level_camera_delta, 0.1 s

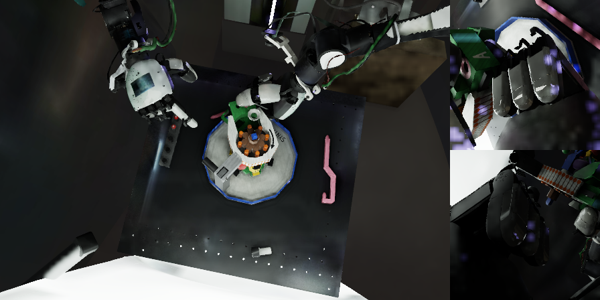R -75 1008 372, 82 57 -9, -5 22 97, 89, tips 12 131 73, 16 15 81, 16 74 8, 35 72 0, 52 73 -14. L 38 1034 373, -82 0 -57, 0 100 1, 25, tips 33 -93 68, 30 -41 69, 20 -72 11, 36 -69 -3, 50 -67 -14. Camera 1182, 0 97 25, 100 0 0

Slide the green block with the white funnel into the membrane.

R500500500500500500505t500500500i500500500r500500500 L500500500500499500475m500500500
